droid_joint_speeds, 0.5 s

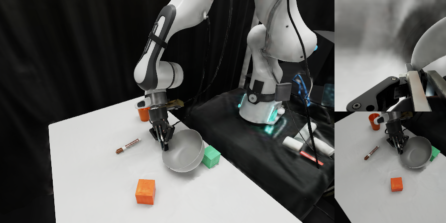R joints -14 26 -7 -133 63 137 -93, 463 -68 44, 14 56 -81, -35 80 49, 6. Camera 705 357 554, -43 -71 -56, -85 53 -2

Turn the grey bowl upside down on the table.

[0.22, -0.21, -0.07, -0.02, -0.47, 0.16, 0.38, 1.00]
